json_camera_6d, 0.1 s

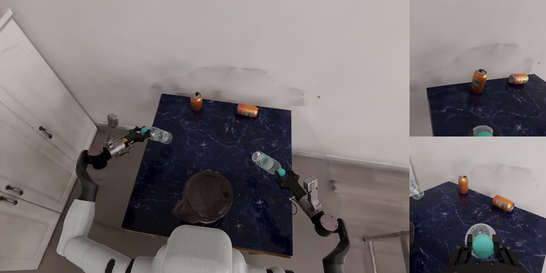R 323 150 1015, -45 -68 58, 89 -41 20, 31. L -282 -29 1142, 60 -47 65, 80 39 -46, 31. Camera 1220, 1 -46 -89
{"right": {"position": [0.323, 0.150, 1.015], "rotation": [-0.102, -0.608, -0.787, 0.889, -0.410, 0.202], "gripper": 0.031}, "left": {"position": [-0.282, -0.029, 1.142], "rotation": [0.040, -0.797, -0.603, 0.801, 0.386, -0.457], "gripper": 0.031}}

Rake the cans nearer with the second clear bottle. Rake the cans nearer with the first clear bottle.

{"right": {"position": [0.320, 0.092, 1.036], "rotation": [0.029, -0.510, -0.860, 0.948, -0.257, 0.185], "gripper": 0.000}, "left": {"position": [-0.286, -0.050, 1.166], "rotation": [-0.180, -0.786, -0.591, 0.833, 0.199, -0.517], "gripper": 0.000}}
